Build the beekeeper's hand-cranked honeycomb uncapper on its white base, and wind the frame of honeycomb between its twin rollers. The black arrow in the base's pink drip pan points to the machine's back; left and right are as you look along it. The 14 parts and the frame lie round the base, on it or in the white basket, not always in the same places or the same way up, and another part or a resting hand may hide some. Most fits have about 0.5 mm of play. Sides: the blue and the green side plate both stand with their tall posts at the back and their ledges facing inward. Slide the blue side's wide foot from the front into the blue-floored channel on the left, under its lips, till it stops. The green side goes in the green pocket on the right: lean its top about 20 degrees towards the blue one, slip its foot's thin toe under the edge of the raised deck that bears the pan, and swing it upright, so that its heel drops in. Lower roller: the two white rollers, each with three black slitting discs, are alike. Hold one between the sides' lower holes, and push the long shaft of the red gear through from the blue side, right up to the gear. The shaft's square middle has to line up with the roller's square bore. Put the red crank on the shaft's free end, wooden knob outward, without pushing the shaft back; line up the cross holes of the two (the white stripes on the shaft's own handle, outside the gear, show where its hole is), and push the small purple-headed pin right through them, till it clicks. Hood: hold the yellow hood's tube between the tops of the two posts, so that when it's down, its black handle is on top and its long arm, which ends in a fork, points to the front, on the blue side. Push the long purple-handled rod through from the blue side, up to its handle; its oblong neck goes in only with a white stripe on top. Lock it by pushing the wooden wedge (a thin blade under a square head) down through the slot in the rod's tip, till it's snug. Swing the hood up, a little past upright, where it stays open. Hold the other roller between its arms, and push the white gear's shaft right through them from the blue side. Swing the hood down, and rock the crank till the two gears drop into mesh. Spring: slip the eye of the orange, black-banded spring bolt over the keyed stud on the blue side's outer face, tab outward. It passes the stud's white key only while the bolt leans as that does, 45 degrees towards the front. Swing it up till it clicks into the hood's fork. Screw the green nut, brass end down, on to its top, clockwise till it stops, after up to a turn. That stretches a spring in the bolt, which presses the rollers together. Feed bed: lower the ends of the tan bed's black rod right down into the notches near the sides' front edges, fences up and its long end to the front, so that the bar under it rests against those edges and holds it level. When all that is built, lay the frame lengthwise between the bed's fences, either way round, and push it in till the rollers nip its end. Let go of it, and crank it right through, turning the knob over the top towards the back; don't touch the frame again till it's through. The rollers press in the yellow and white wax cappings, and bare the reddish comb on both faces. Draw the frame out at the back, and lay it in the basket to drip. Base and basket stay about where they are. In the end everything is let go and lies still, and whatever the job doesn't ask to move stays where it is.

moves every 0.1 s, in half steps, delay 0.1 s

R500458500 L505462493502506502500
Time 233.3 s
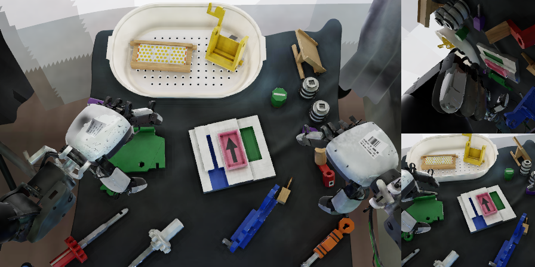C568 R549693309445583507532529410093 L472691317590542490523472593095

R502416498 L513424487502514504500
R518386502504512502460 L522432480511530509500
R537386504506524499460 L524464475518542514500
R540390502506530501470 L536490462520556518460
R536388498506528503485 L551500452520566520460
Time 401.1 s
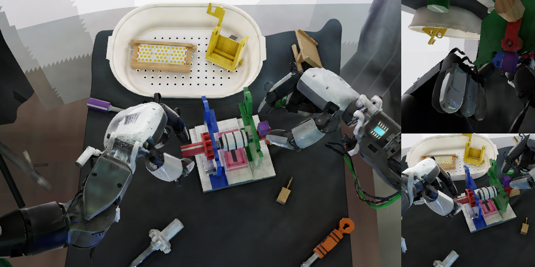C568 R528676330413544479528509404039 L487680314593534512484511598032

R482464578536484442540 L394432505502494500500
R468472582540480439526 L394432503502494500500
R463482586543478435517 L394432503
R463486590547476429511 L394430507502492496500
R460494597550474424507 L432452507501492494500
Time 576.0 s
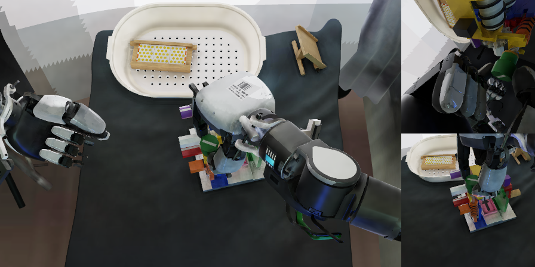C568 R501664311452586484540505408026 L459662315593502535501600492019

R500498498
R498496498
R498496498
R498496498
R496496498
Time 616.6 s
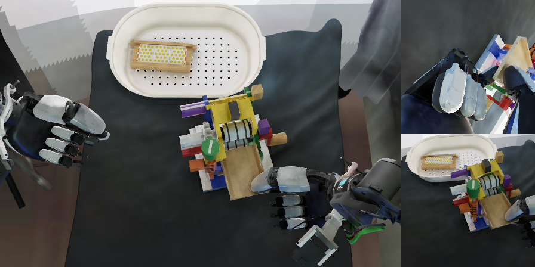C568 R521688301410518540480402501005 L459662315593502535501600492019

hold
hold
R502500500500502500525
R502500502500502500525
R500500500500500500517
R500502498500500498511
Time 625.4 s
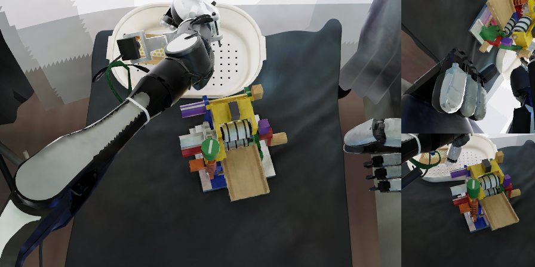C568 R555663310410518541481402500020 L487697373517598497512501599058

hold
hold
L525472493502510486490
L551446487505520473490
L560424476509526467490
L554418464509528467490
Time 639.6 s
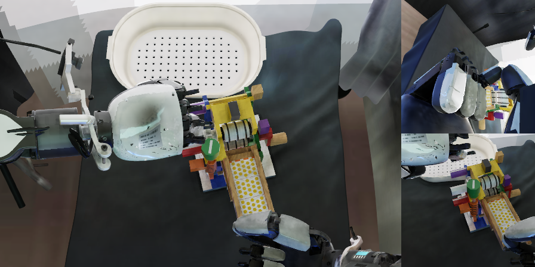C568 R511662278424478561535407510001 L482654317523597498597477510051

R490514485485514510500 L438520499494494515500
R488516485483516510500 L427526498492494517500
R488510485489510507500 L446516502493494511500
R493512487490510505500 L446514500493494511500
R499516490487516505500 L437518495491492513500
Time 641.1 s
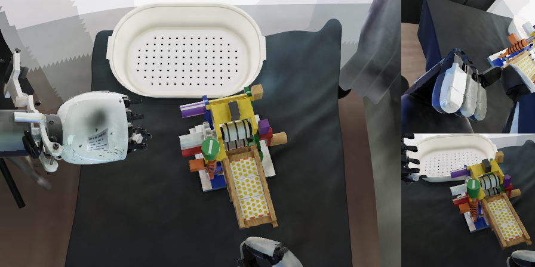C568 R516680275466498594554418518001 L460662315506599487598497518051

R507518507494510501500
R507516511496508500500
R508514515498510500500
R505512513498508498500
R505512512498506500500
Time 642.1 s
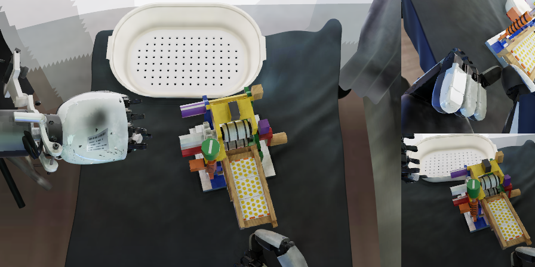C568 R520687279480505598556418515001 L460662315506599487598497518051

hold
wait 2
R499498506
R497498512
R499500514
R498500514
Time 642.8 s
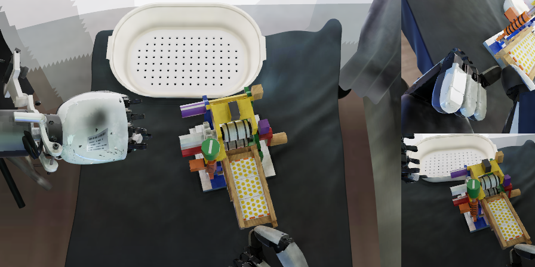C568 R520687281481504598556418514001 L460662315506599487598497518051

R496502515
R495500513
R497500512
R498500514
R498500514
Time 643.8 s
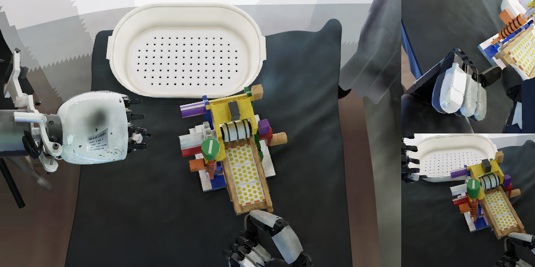C568 R518687287481504598555418514001 L460662315506599487598497518051

R498500514
R498500514
R498500514
R498500514
R498500514
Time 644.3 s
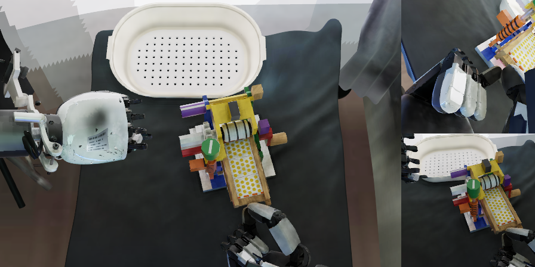C568 R518687290480504598555418515001 L460662315506599487598497518051

R498500514
R500500500
R500500500
hold
hold
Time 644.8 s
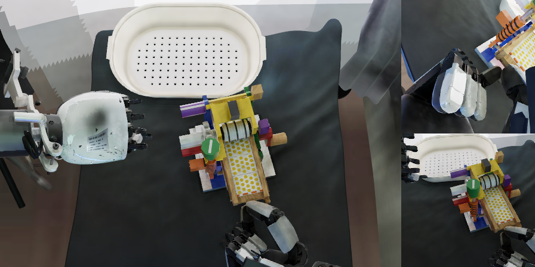C568 R517687291481505598556419515001 L460662315506599487598497518051

hold
R510470477507492491500 L540490516498498500460
R519442452514484482500 L578480530496498502460
R524418457524478475540 L605478543500504502463
R526408475533474468540 L613486540498506502479
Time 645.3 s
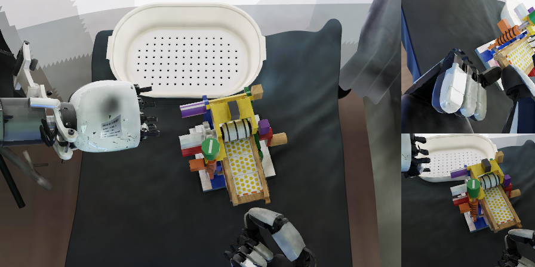C568 R517678284466496594544411513006 L469660319506598483598498522009

R536414498536476464533 L609496539496504502493
R543426509540476460520 L609502541498504502500
R547442523542476459512 L611508538496504502500
R548452531544474459508 L608516537496504502500
R542462534544470459506 L608522537496502502500
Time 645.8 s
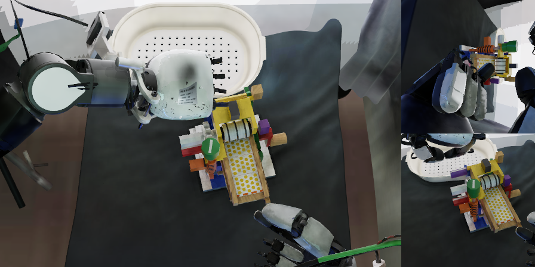C568 R522664283436483575512401489032 L490660327505598480598500522000

R540468538544470459505 L606530535494502503500
R534478541544468459505 L590552529
R529484541544466461505 L572570518
R527492543544464459505 L541552506
R525498544544462459500 L518524498
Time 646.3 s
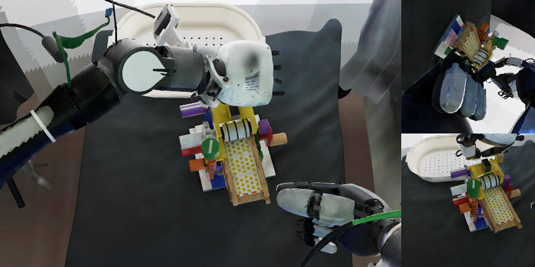C568 R529659291408492538485416447034 L511671334502597477598502520000

R523506548544462459500 L504504500
R519512550544462461500
R518522552544460459500
R518530552544458459500
R516540557544456459500
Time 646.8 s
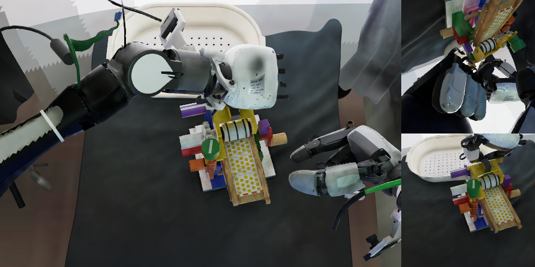C568 R535662302402517509483447417034 L511671335503597477598502520000

R516550559542456457500
R515566561540456456500
R513574561537460454500
R510560541529468467500
R511572549531466467500
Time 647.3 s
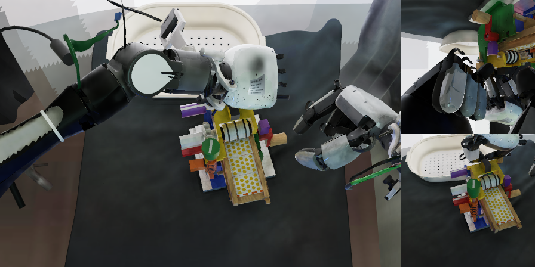C568 R539671315411546492497478403034 L511671335503597477598502521000

R517590561536462462500
R515602565538460458500
R509610567538458458500
R493604549528462465500
R479592530519470474500
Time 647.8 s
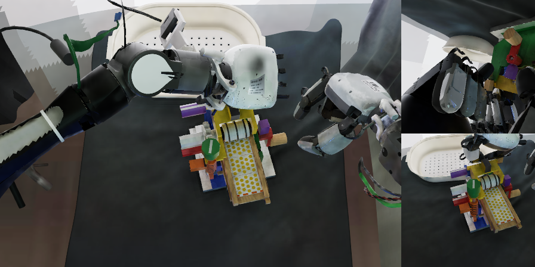C568 R542686327427567489514499401034 L511671335503597477598502521000

R479554510507484489500
R484518500
R498504500
hold
hold
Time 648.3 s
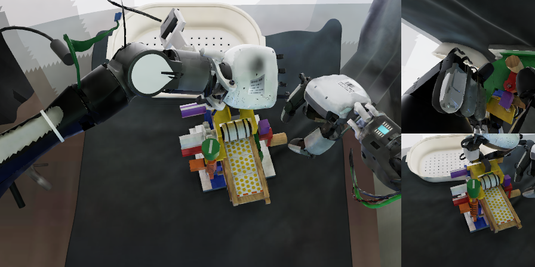C568 R539693328431571485521501402034 L511671335503597477598502521000

hold
R487510493 L500508500
R475522489 L502518500
R466528483 L497522492
R462528480 L491524487
R472520485 L487524487
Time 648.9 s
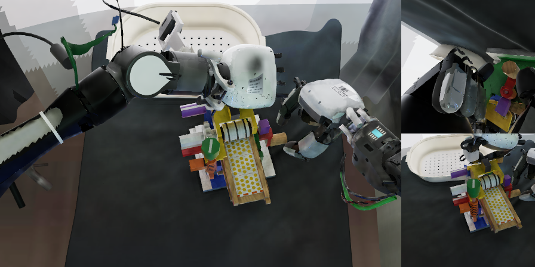C568 R536697327432572487521502402034 L511672335506597478597499522000

R485510492498498502464 L486530483496502504500
R494504497498500502464 L484536482495502507500
R498500498500500500479 L484538480495502507500
R498500498500500500486 L481542476493502509500
R498500498498500500486 L479546474493504509500
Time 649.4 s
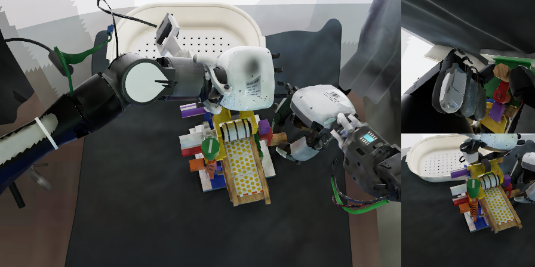C568 R534699326431571486521501402017 L511672335509598481597496524000

R498502498498500500486 L477550472493504511500
L477552470491504511500
L477552470489504511500
L477552470489504513500
L477552470487506513500
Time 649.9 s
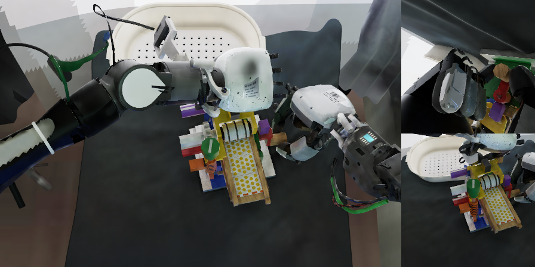C568 R534699326431571486521501402017 L511672335511598483597493524000

L477552470487506513500
L479552470487506513500
L480552468487506513500
L479552468487506513500
L479552468487506513500
L479552470487506513500
R503496494 L479552470488506515500
R507494487 L479552470488506515500
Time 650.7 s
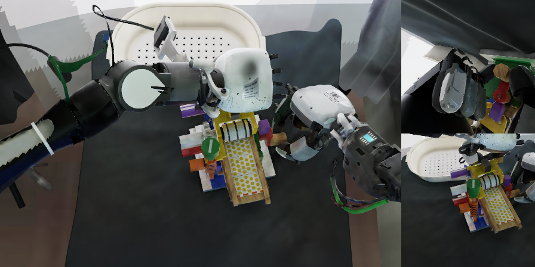C568 R534699326431571486521501402017 L511672335511598483597493524000

R508490481 L480550468487506513500
R509490487 L480550468487506513500
R507488487 L481550470487506513500
R505484487 L479550470487506513500
R506480485 L480550468487506513500
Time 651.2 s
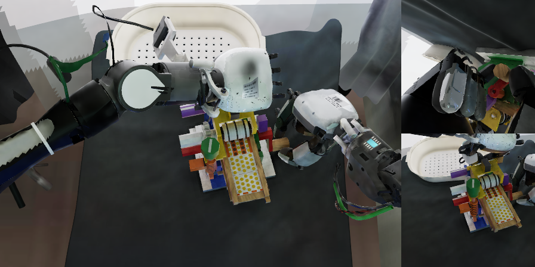C568 R535697323432571485522501402017 L510672335511598483597493525000

R505482489 L480550468487506513500
R505482491 L481550470487506513500
R505480491 L481550470487506513500
R505478489 L481550470487506513500
R505482493 L480550468487506513500
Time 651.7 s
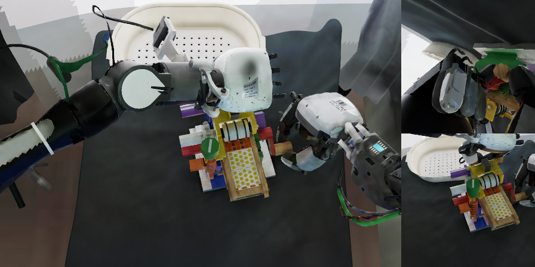C568 R535694320432571485522500402017 L510672335511598483597493525000

R504480496 L480550468487506513500
R504478498 L480550468487506513500
R504474498 L481550470487506513500
R502480500 L481550470487506513500
R502478504 L481550470487506513500
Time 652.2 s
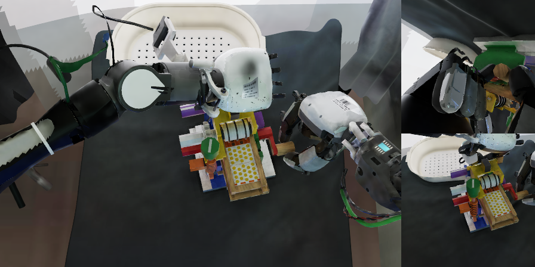C568 R536690319432572485522500402017 L510672335511598483597493525000

R501476506 L480550468487506513500
R501472508 L480550468487508513500
R501478506 L480550468487506513500
R501484506 L480550468487506513500
R500490504 L480550468487506513500
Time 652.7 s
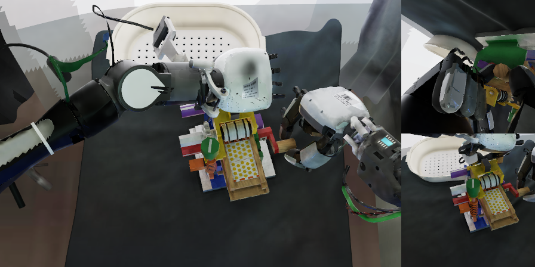C568 R536688319432572484522499402017 L510672335511598483597493525000

R500490504 L481550470487506513500
R500490504 L481550470487506513500
R502490504 L481550470487506513500
R502492504 L480550468487506513500
R500496504 L482550468487506513500
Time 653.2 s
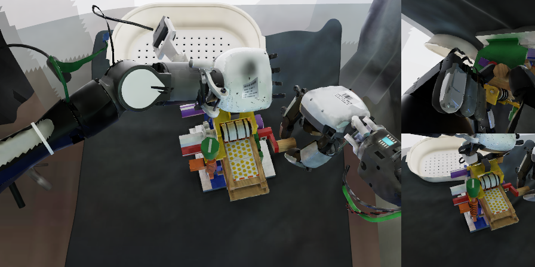C568 R535687319432571485522500402017 L510672335511598483597493525000

R502498502 L480550468487506513500
L481550470487506513500
L481550470487506513500
R503494508 L481550470487506513500
R503488512 L482550468487508513500
R502484516502502500490 L482550468487508513500
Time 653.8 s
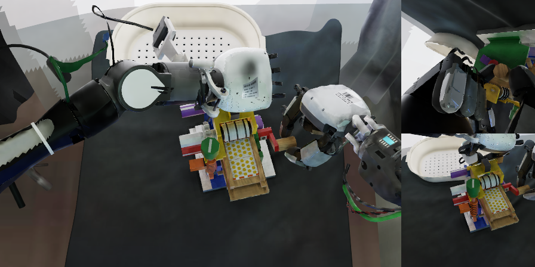C568 R535686320432571485522500402017 L510672335511598483597493525000

R501486514 L482550468487506513500
R498486516 L482550468487506513500
R494484523 L482550468487506513500
R493484527 L481550470487506513500
R494486523 L480550468487506513500
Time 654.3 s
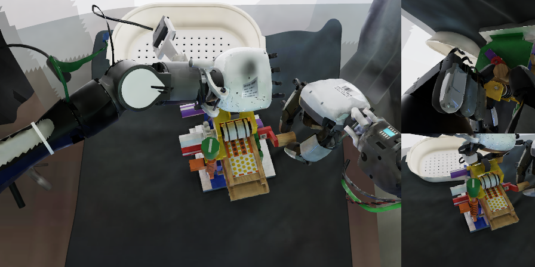C568 R535684321432572484522499402017 L510672335511598483597494525000

R494492523 L482550468487508513500
R494498521 L480550468487506513500
R492498523500500500490 L480550468487506513500
R494500515 L480550468487506513500
R496504515 L481550470487506513500
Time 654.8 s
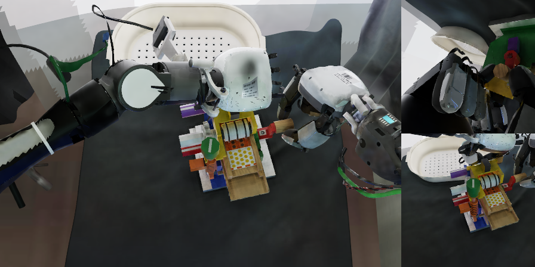C568 R534682326431571486520501402017 L510672335511598483597494525000

R494506519 L481550470487506513500
R492508523 L480550468487506513500
R494508515 L482548468487508513500
R495510513 L480550468487506513500
R496514515 L480550468487506513500
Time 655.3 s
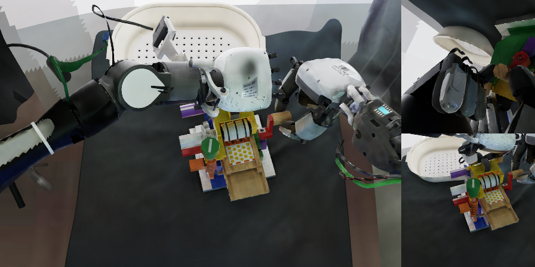C568 R533682330430571486520501402017 L510672335511598483597494525000

R496516517 L480548468487506513500
R495514513 L481548470487506513500
R495516511 L480550468487506513500
R495520513 L480550468487506513500
R496522515 L480548468487506513500
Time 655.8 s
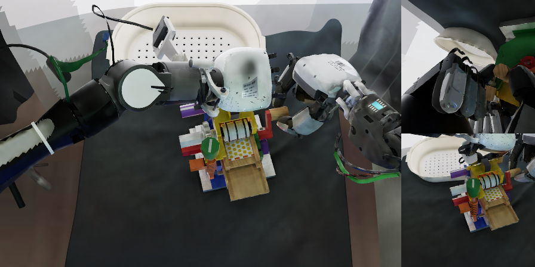C568 R533684333430571486520501402017 L510672336511598483597494525000

R495518509 L480548468487506513500
R497518506 L481550470487506513500
R497522506 L482548468487508513500
R497526506 L480548468487508513500
R496520504 L482550468487506513500
